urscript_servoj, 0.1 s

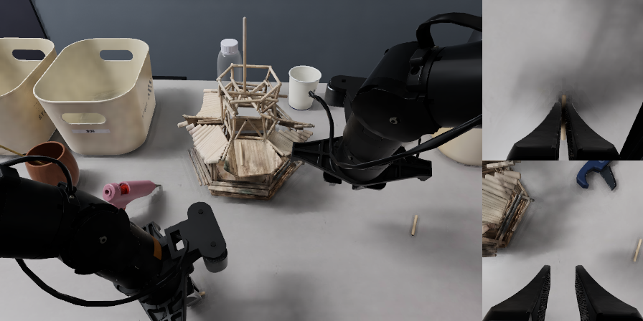R joints 44 90 -54 -24 45 62, 292 -150 120, 40 -7 -91, -18 -98 -1, 25. L joints -59 93 -32 -22 17 36, 161 66 20, 14 -33 -93, -92 -39 0, 3. Camera -18 -2 463, 71 0 -71, 2 -100 1
servoj([0.7714, 1.5714, -0.9399, -0.4203, 0.7779, 1.0890]) # right
rq_move(190) # right
servoj([-1.0304, 1.6193, -0.5595, -0.3773, 0.2964, 0.6206]) # left
rq_move(248) # left

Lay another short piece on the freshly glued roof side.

servoj([0.6702, 1.5389, -0.8180, -0.4409, 0.6867, 1.1105]) # right
rq_move(188) # right
servoj([-1.0314, 1.5763, -0.6337, -0.1935, 0.3458, 0.3237]) # left
rq_move(255) # left
